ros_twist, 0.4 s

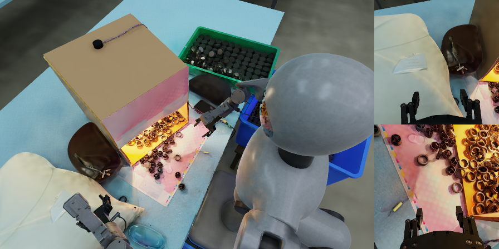R 319 -172 111, 45 45 -77, 87 -40 28, 59. L 463 338 301, 80 -20 -57, -24 -97 0, 70. Camera 143 315 1022, 23 -46 -86, -89 -45 0

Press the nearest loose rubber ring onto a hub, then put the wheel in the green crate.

right_twist: {linear: {x: 0.041, y: 0.102, z: -0.050}, angular: {x: -0.48, y: 0.22, z: 0.50}}
right_gripper: {position: 0.057}
left_twist: {linear: {x: 0.000, y: 0.000, z: 0.000}, angular: {x: 0.00, y: 0.00, z: 0.00}}
left_gripper: {position: 0.070}
